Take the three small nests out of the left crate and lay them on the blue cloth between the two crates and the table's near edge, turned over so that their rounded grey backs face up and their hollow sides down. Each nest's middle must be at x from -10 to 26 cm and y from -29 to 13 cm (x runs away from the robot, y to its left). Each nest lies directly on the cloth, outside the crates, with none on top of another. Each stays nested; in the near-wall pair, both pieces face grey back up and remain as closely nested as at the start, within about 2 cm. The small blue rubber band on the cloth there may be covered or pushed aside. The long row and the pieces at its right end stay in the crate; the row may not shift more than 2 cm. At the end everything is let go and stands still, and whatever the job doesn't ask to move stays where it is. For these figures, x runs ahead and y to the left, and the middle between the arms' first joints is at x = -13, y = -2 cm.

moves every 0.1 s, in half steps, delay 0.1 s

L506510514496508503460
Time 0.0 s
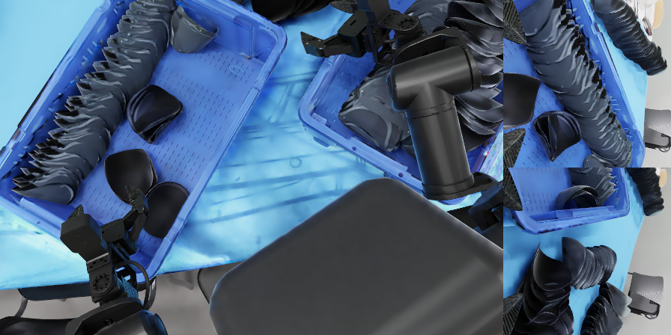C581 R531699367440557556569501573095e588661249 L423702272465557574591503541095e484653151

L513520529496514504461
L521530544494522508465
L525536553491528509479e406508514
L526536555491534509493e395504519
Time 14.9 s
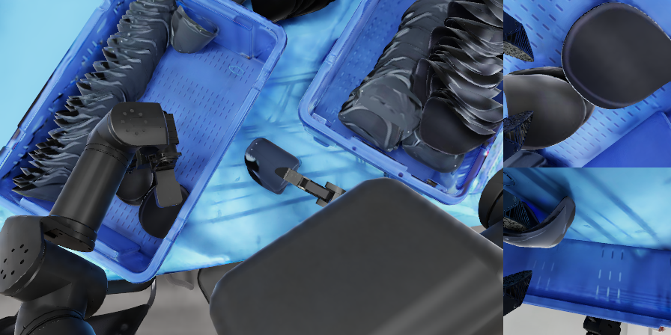C581 R515728286421537549461408506049e622642230 L433741287462592491411461478062e437637232

L492512498500498500460
L498502499500498500460
L500500500500500500465
L500500500498500499483
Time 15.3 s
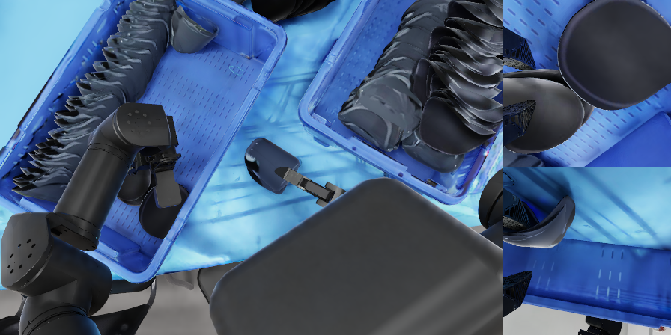C581 R515728286421537549461408506050e622642230 L432743287461592490411460478032e438637233

L500500500498500499493
hold
hold
hold
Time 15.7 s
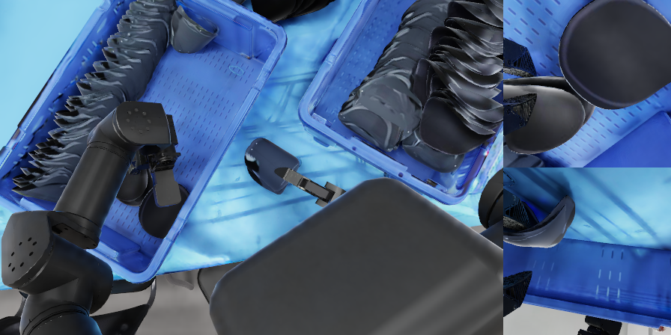C581 R515728286421537549461408506050e622642229 L431743287461592490411460478020e438636234

hold
R516496490 L503498504501506498480
R531492482 L503496508502514496480
R554490468 L505492513504520496482
R565488463 L508486520505524494483
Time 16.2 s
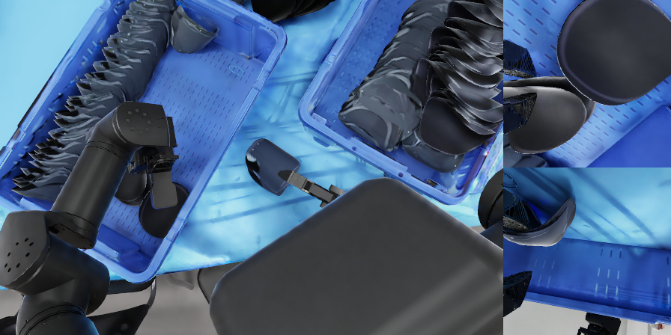C581 R518726283421536549461408505050e624640229 L431742287462592492409461484018e437636234

R548494470 L510488516504518493483
R528486480497500505500 L514478518504522491490
R518472486496502513500 L517468520504530487485
R507470490495502515500 L525448521506532483486
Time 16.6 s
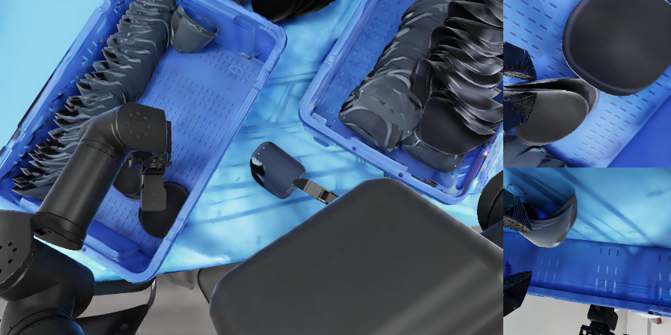C581 R526722278419533549466406507050e629634227 L435738291469595502405469501014e432632232

R491468496493502519500 L522434522507528481487
R491480500496502512500 L513456515506516487487
R492484503497502510500 L513452513508510488490
R489478504497502514500 L526444506508510479490
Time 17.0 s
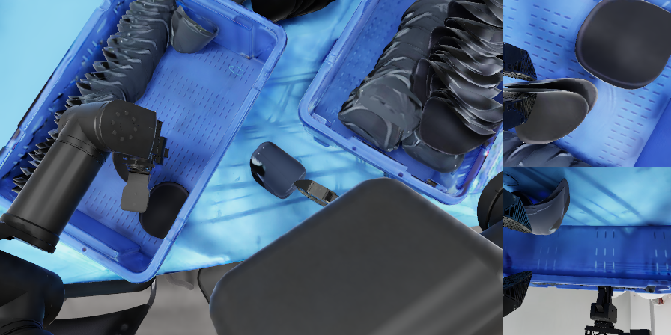C581 R524718277417528549474404510050e630633227 L439730293480598508403479513014e425627230

R487476505497502514500 L523436512509508478490
R487478505496502513500 L522434509511504478490
R484476505494504517500 L531432504511500474490
R486480506496504513500 L525442503509498478490
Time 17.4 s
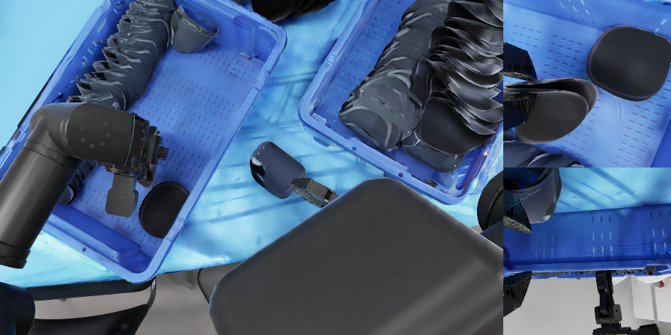C581 R521712277415519550486402514050e629634227 L446716294499599515401497517014e417622223

R485480504495502515500 L523442503512496477490e467474463
R483474503495502520500 L531436500512494470490e464474451
R488484505498502513500 L514454498509496482490
R487486505496502513500 L515458501510494480490
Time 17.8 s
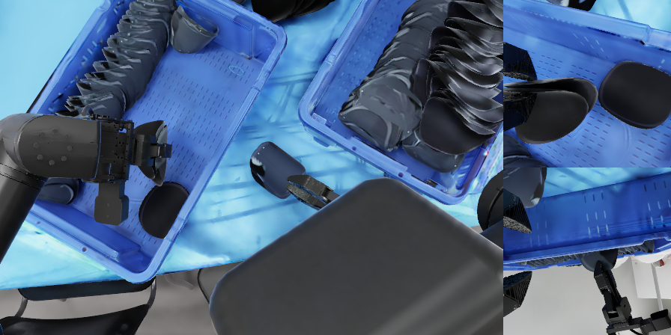C581 R518708278414512550496402517050e628635227 L451707293514597521402511514014e412618216

R482478505493504519500 L529448496512490470490
R479476505492504521500 L525446495512488466490
R479476505492504521500 L527450491512488466490
R479478505494504521500 L524454492512488466490
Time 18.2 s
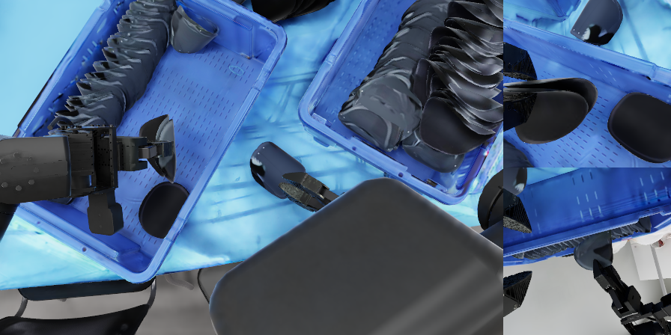C581 R513703278414502552511403523050e625638227 L458695293535588531406534509014e408616204

R479478505494504521500 L524458492512488466490
R479480505494504521500 L520462492512486466490
R481478506494504521500 L521464488512486466490
R481480506492504521500 L520470487511486468490
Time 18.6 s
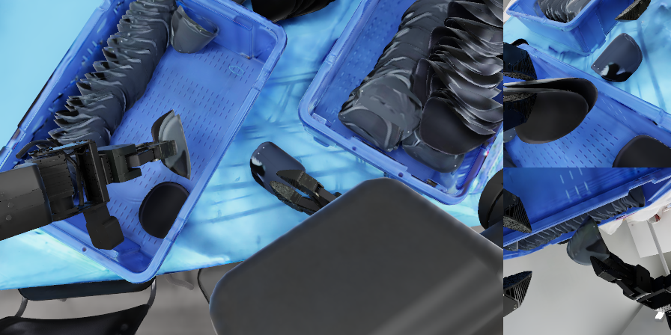C581 R509698279416491554527407527050e621642228 L463686292553573543417556505014e406615192

R481480506492504521500 L520472487511486468490
R482480505494504521500 L517474488510488467490
R482480505494504521500 L517476488510488467490
R482482505492504521500 L516478490510486467490
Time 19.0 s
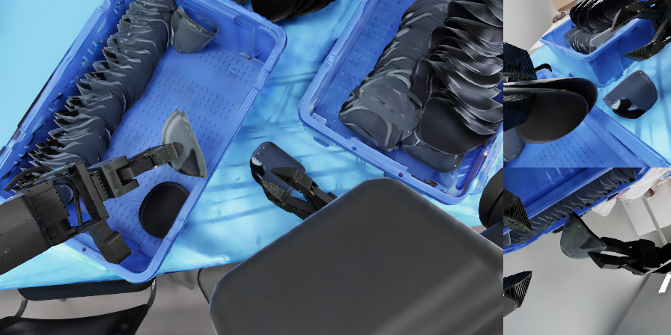C581 R506694279419483556540413530050e618645228 L467681290563557552431572504014e406615182

R482482505491504522500 L517482488511486465490
R485482504493504523500 L515484487511486465490
R485482504494504521500 L515486487510486467490
R485482504492504521500 L516488486508488466490
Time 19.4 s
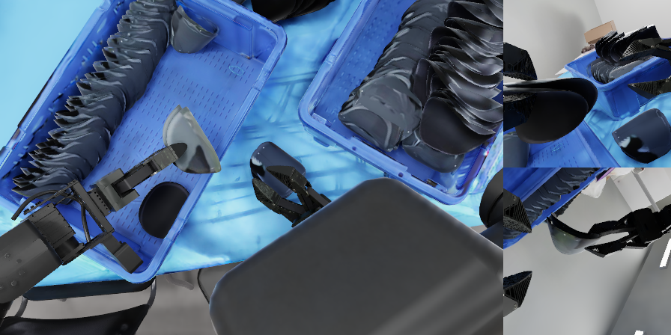C581 R502690280424473559554423534050e613649228 L470675289569535563451587505014e407616175

R485482504492504521500 L516492486508488466490
R487484503495504520500 L510496489508488470490
R490486502497502516500 L510498489506490474490
R492488503496502513500e487512518 L511498492504492478490
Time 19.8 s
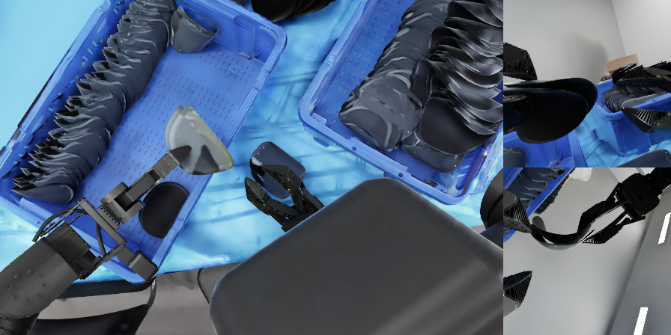C581 R499686280430465562566434536050e607652229 L473672288569512571473596509014e409619171

R494490504496502513500e488510519 L510498494504492478490
R492490498496500513500 L508498493504490478490e517526488
R495490502496502513500 L508498493504490478490e518528486
R496494503498502508500 L504498496504494487490
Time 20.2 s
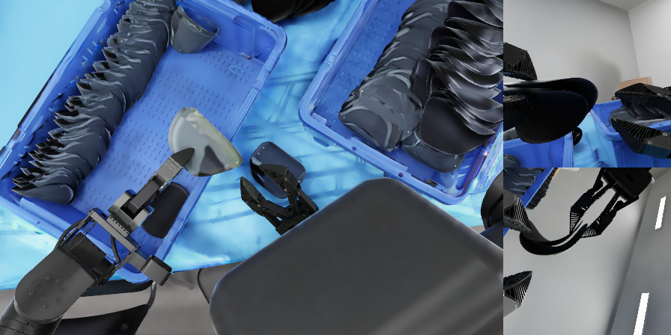C581 R498683279435460564572442537050e605654231 L474671286565499576488599512014e412622170

hold
hold
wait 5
R488488512497502496500
R476476522497504492500
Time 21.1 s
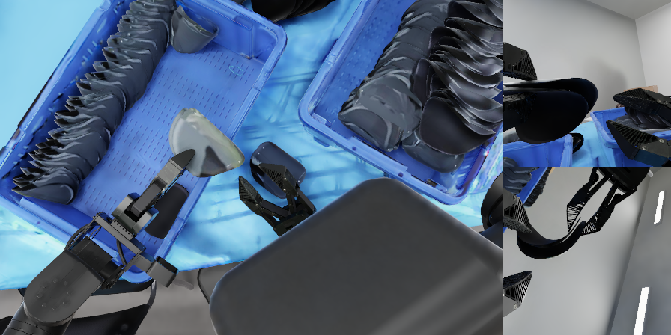C581 R497683280435460565572442537050e603654231 L474671286565497576490599512014e413624169

R473470527499506493500
R474476530499506493500
R480484523498504495491e501502512
R488488516498502499491e503504521
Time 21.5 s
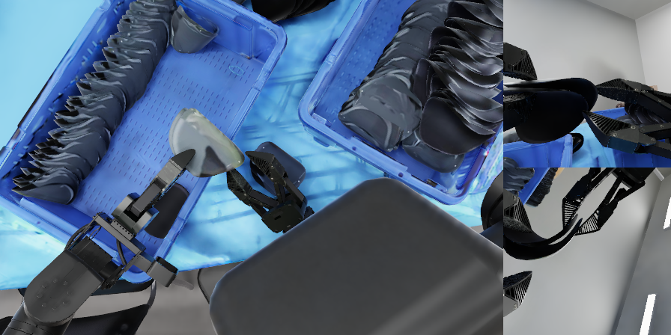C581 R491678286436465568571438535048e603654229 L474671286565497576490599512014e413624169

R491492505502498501460
R496496503503498499460
R500500500501498498467
R501502503500500500478
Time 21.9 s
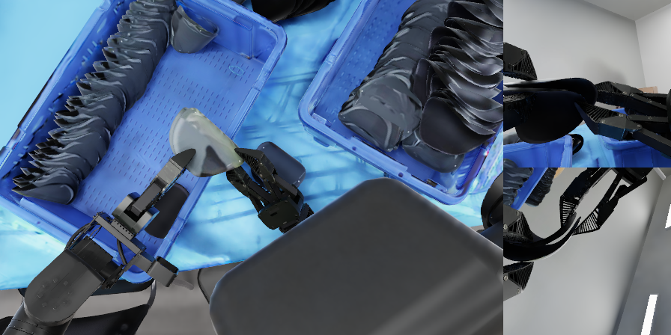C581 R490677287435464567570439536023e604654231 L475671286565496576490599513014e413624169

R501502503500500500478
R502500501500500500478
R502500501 L496502498498500499537
L496502496498500499537
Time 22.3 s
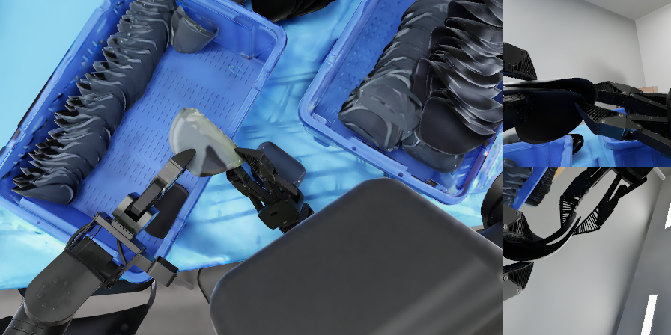C581 R490677287435464567570439536023e604654231 L475671286565497576490599513015e413624169

L481502480500500500532
L470500465500500500515
R506502496 L458520459499504506505
R512504495e512498512 L451532460499508511500
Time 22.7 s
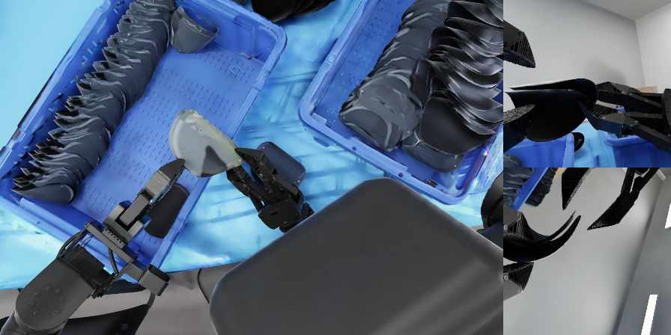C581 R490677287435464567570439536022e604654232 L470672280566497575489599513049e412620167

R510504494e513498515 L462526477497504510500
R519506485501500498490 L467534490497508514500
R531508477499500497490 L465550494497516521500
R532514476 L462546501497514519500
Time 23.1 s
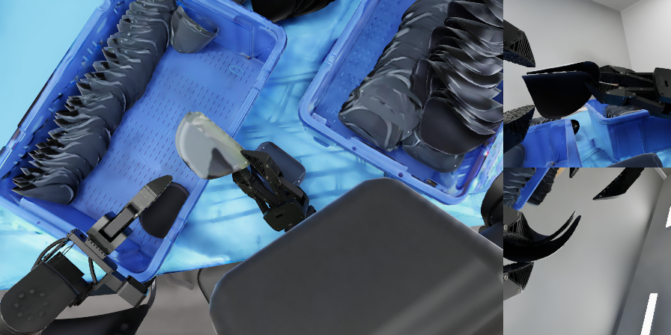C581 R495679285435465568570438535022e607653233 L462681276571507570479597512049e411619168

R537522467500494491490 L467542504497514519500
R544530457502492487490 L470550501497518521500
R541528458501492489490 L471540504497514519500
R536534455501490485490 L474540507497516519500
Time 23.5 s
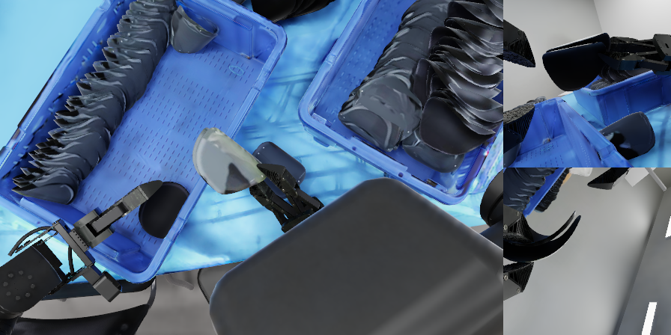C581 R502683278431469565565434538022e614649233 L455690276577519561467593513049e410622174

R536542451503486481490 L474546503494520521500
R527534460502488483490 L479532507497516516500
R519538461503486481490 L479532507496518518500
R517542457507482477490 L479546503493524523500
